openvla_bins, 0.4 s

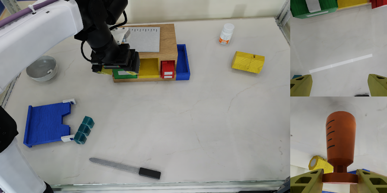R 450 62 528, -17 4 99, -83 53 -16, 36. L -68 -72 579, 24 41 88, 96 4 -27, 64. Camera 619, -5 -54 -84

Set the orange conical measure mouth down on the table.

129 132 134 128 127 130 0 128 128 128 128 128 128 179
